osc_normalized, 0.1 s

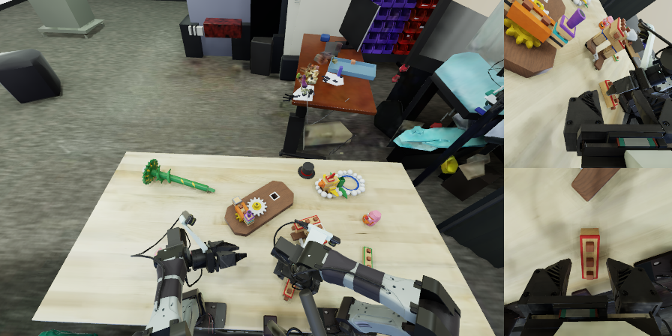R 102 -77 36, 0 1 -100, -42 -91 -1, 61. L 176 116 135, 34 -90 -26, -53 -41 74, 57. Camera -58 76 865, 63 1 -78, 4 -100 2

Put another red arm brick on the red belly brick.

[-0.002, -0.003, -0.007, -0.006, 0.002, 0.000, -0.33, 0.000, 0.000, 0.000, 0.000, 0.000, 0.000, -0.24]
